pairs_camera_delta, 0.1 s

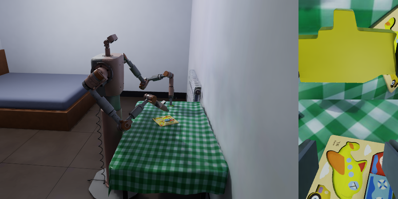R 144 87 1980, 57 37 73, 63 38 -68, 45. L 206 50 2149, -4 98 -20, -8 -20 -98, 63. Camera 863, 0 -94 -34

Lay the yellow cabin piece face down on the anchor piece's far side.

R: position x=+2 y=+9 z=+0 rotation rx=-3.3 ry=+2.0 rz=+3.2 grip=-1 | L: position x=+6 y=+6 z=+9 rotation rx=+6.1 ry=+0.7 rz=-0.5 grip=-5
